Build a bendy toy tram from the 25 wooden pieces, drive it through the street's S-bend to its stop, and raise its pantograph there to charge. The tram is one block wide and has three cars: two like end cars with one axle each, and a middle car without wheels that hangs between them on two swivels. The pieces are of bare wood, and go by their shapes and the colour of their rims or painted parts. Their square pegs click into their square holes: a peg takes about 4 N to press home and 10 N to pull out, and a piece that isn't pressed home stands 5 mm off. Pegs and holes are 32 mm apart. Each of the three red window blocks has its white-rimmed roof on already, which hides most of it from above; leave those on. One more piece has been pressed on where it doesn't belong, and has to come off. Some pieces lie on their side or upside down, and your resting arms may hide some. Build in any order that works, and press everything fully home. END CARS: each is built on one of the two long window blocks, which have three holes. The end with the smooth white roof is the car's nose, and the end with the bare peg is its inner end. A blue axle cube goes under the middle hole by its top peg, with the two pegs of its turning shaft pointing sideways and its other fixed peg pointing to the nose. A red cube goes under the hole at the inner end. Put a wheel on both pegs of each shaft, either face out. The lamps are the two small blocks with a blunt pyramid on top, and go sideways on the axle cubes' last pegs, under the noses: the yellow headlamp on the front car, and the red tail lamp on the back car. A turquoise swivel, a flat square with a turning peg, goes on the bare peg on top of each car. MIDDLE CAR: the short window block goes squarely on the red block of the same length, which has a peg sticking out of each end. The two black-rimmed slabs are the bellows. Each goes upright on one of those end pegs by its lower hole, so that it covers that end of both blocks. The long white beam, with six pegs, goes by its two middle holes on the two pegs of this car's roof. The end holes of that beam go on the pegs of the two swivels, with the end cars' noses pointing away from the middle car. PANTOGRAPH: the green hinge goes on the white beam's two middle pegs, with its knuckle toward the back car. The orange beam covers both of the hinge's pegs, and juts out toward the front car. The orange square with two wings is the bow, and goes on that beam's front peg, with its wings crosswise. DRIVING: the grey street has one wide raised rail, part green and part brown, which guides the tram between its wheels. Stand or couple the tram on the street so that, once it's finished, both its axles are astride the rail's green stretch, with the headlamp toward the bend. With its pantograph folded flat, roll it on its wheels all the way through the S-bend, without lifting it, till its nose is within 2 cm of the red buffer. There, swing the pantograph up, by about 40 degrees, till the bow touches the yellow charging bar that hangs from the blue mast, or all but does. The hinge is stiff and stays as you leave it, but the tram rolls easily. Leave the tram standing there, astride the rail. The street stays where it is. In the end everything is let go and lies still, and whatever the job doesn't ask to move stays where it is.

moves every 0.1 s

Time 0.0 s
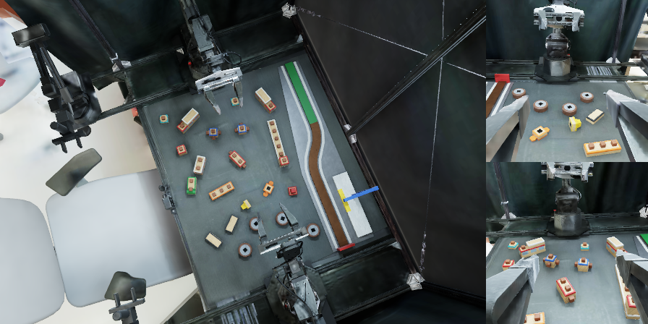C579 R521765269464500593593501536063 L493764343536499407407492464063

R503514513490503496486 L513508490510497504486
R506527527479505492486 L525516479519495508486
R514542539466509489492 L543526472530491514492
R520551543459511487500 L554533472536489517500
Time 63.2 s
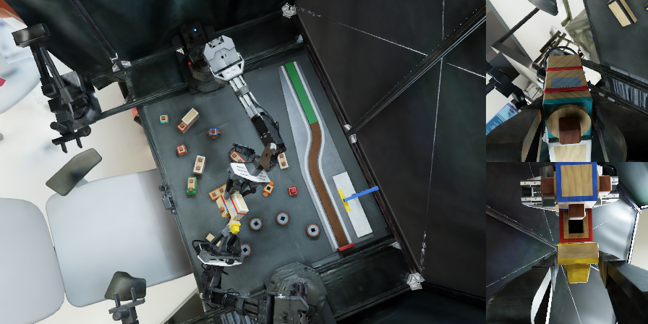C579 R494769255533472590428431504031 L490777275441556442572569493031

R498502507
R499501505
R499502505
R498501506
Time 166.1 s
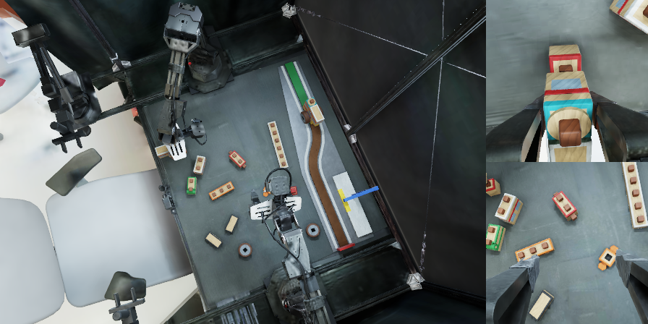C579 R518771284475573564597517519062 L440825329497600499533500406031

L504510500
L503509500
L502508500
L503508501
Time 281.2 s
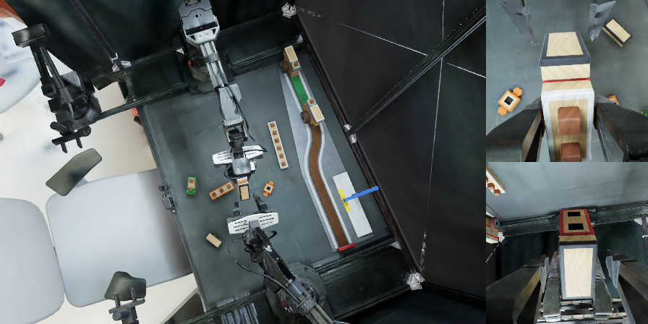C579 R503780279480566572403494478046 L500786290511576436402496479031

R499498498
hold
hold
R501494494 L495513511507505498490
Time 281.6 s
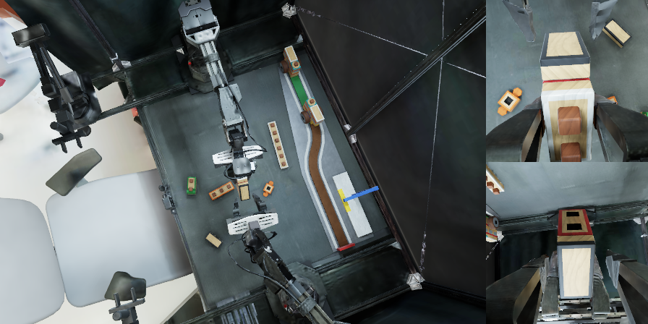C579 R502780278480566572403494478046 L500785291511576436402496479031

R503489489 L491526523514509497490
R500492486495505505500 L484540540524515496490
R494497486491510511500 L477548553530519496490
R485508487483521520500 L475547563534522496490
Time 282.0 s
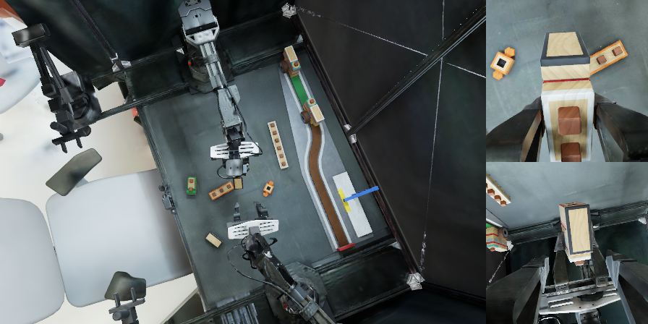C579 R502779274481570569402485488046 L496798304505591458400504496031

R477516487477529527500 L476544569535524497490
R471524485473536529500 L479535572534523499490
R468528484471541529500 L481528572533522500490
R466531480470544525500 L485518564528518501490
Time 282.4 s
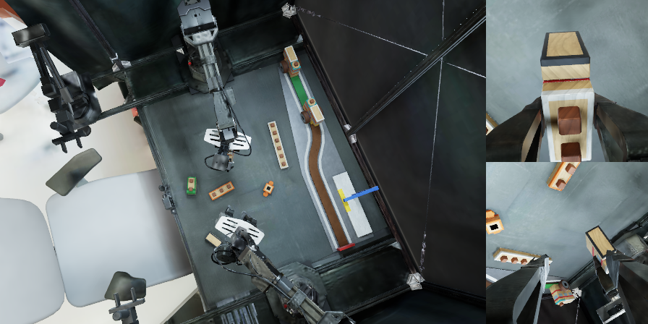C579 R494789268484584553420458543046 L489809328501600496403502525031

R466532478470546523500 L488512555523514502490
R465532474471548519500 L493505539514508502490
R465531471471550517500 L497502526508504501490
R465530467472552512500 L503497503497496500490
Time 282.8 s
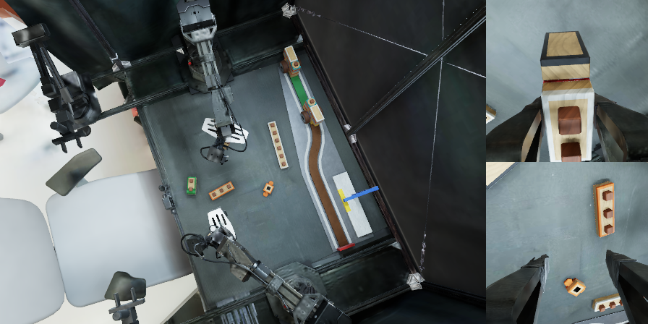C579 R483802260490595529475470592046 L488810338500600509406497533031

R466529464473553509500 L508493487489490499490
R468527464476551505500 L515484466478482498490
R470526465478548502500 L520476452471477499490
R476523475484539500500 L526463443466475499490
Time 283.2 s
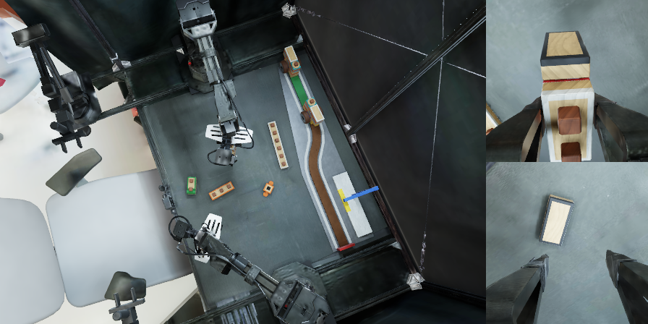C579 R475813247498600506538496592046 L492804325503599483401505511031

R482520483489531498500 L529456443464474500490
R490518497495520499500 L528452451467477501490
R496519506499512500500 L527451458469479502490
R497510508501506501500 L522459470476484502490
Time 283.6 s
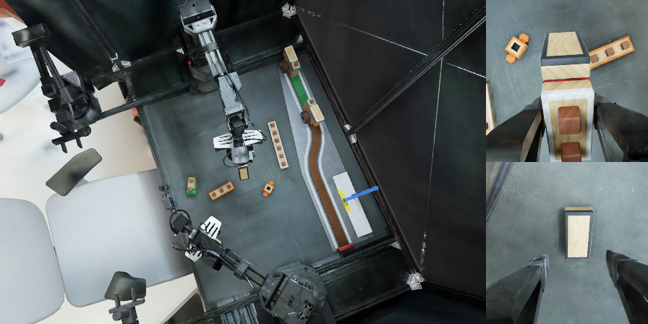C579 R472821245501600500558499582046 L501789307511585449402502482031

R499503506501503501500 L518465478481488501490
R501499503 L511478489489494501490
R501498503 L506488495494497500490
R501498502 L503494499
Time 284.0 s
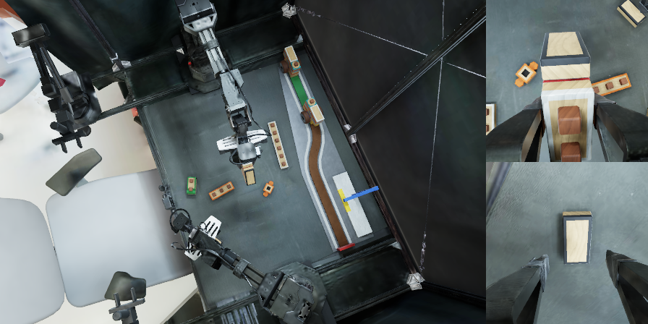C579 R472822246501600500559499581046 L505783302514579440403498474031

R501498502 L502496500
R501498502 L501497501
R501498501 L501497501
R500498501 L501497501
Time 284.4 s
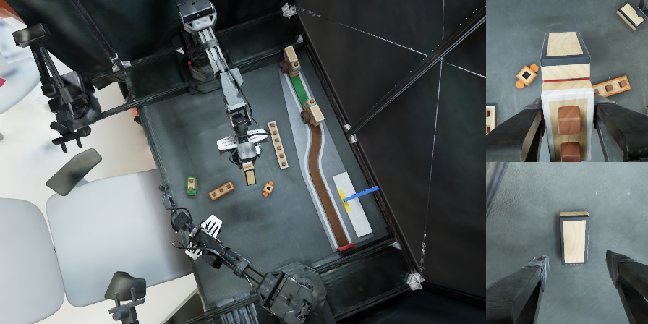C579 R472822246502600500560499580046 L505782302514578439403498474031

hold
R499498500
hold
L501502501
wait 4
R500510500
R500521500
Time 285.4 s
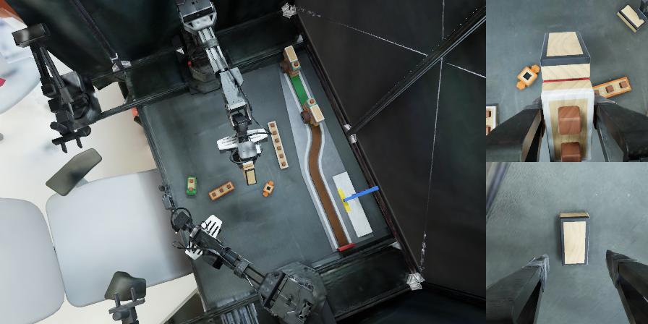C579 R472823247500600501560499580046 L505782302515578439404498474031

R500531500
R501537500
R501534500
R502529500
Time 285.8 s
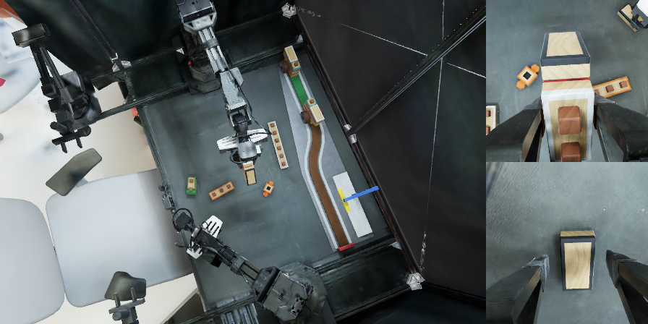C579 R471833247500600501560499580046 L505782302515578439404498474031

R502519500
R502511500
R503506500
R503505499
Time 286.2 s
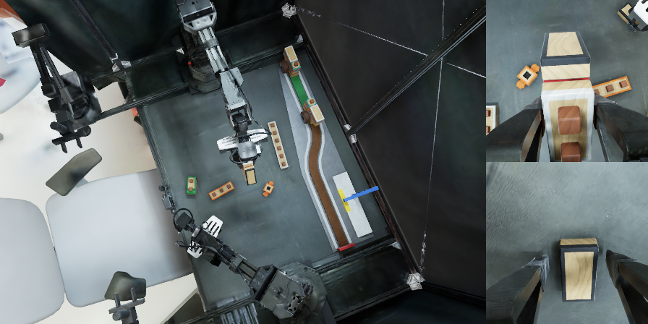C579 R471835247500600501560499580046 L505782302515578439404498474031

R503505499500500498460
R502504500500500499460
R501503500500500499468
R501502500500500500470
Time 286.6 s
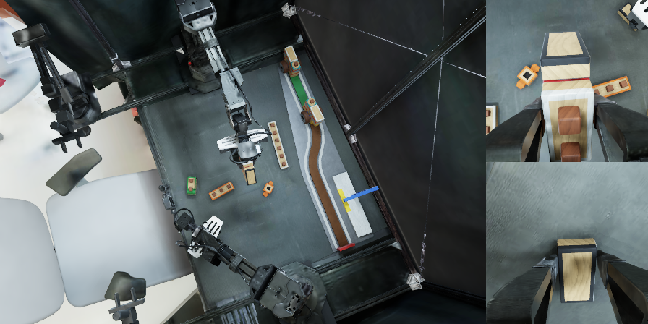C579 R472836247500600501560499580030 L505782302515578439404498474031

R501502500500500500470
R500502499500500500470
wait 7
R501502499
R501502499
hold
hold
hold
R500488500
R500474500
R501458505504489503490 L498502500498490510490
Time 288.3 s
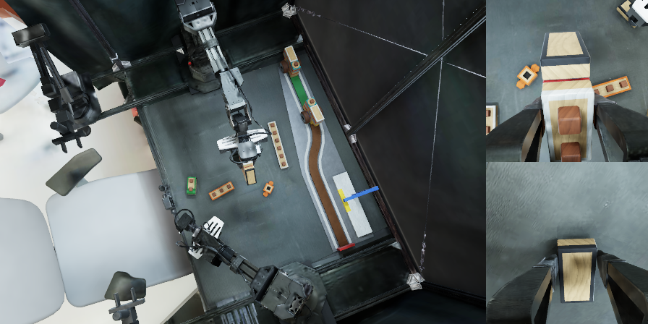C579 R473833246502600500558499581030 L505782302515578439404496472031

R499447512509478507490 L497506501496480520490
R500447517514469509490 L495508501494470532490
R503452518516465508490 L495510501493464538490
R504464514513472506490 L495509500492460542490
